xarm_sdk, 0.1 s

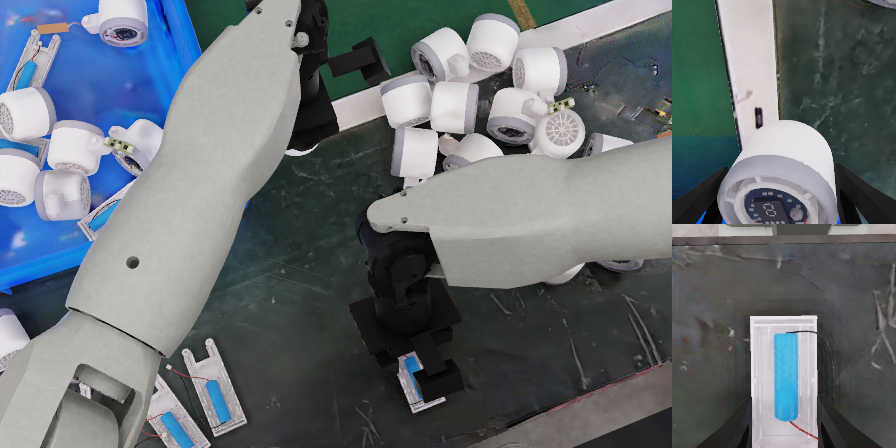R 308 -45 25, -40 1 -92, 2 100 0, 39. L 600 -23 85, 1 -1 -100, -100 5 -1, 64. Camera 179 96 1010, 30 -12 -95, -37 -93 0
right.set_servo_cartesian([308.0, -45.4, 25.2, -180.0, -23.6, 178.7])
right.set_gripper_position(366)
left.set_servo_cartesian([600.4, -22.7, 84.9, -179.3, -0.3, -92.6])
left.set_gripper_position(603)

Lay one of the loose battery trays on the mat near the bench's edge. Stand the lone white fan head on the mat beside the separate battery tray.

right.set_servo_cartesian([305.9, -43.4, 19.2, -179.8, -23.9, 179.0])
right.set_gripper_position(0)
left.set_servo_cartesian([582.4, -24.1, 79.5, -180.0, -0.2, -92.8])
left.set_gripper_position(224)
